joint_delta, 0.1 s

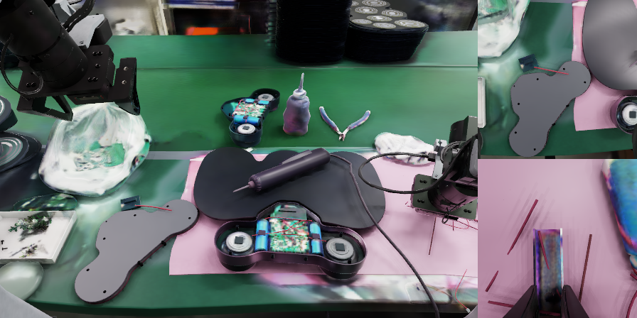R joints -20 99 47 -9 -1 -2, 359 -342 14, 47 -14 -87, -30 -95 -1, 17. L joints 6 79 97 -82 6 2, 290 231 291, 44 -6 -90, 2 -100 7, 98. Camera -116 13 541, 76 4 -64, 3 -100 -3

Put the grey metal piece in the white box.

R499466530434502498483 L460519479542504415466
